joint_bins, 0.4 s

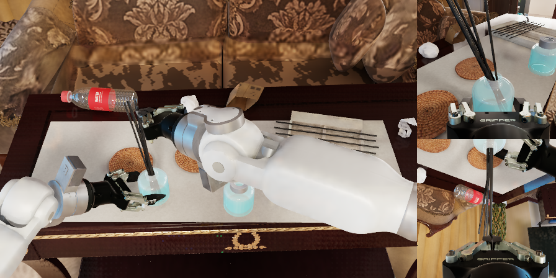R joints 40 67 -68 86 -66 19 -23, 687 152 253, 70 59 -39, -63 77 3, 2. L joints 6 -40 29 -77 -51 24 36, 673 144 34, 51 -70 -50, -81 -58 0, 68. Camera 8 -3 886, 69 2 -72, 1 -100 -2

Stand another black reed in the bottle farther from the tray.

128 128 128 128 128 128 128 0 128 128 128 128 128 128 128 143
